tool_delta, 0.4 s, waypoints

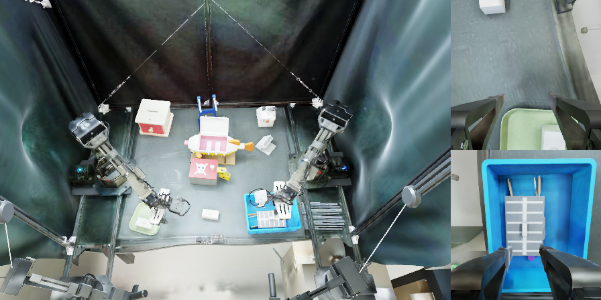R 220 1199 462, -17 99 0, -5 -1 100, 29. L -230 1282 467, 29 96 -5, -21 2 -98, 56. Camera 1340, 1 85 53, 100 -1 0

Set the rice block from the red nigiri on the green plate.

R501498498501501500501 L618454535501501492501
